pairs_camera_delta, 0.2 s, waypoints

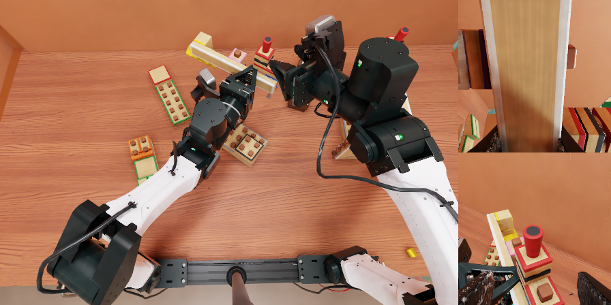R 110 -178 498, -55 -64 55, 82 -54 20, 55. L 51 -178 603, 49 -82 28, -1 -33 -94, 31. Camera 796, 0 -34 -94

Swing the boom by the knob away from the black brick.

R: position x=-5 y=-3 z=-5 rotation rx=+0.9 ry=-0.4 rz=-0.7 grip=+1 | L: position x=+0 y=+3 z=+7 rotation rx=-1.3 ry=-0.4 rz=+0.4 grip=-10
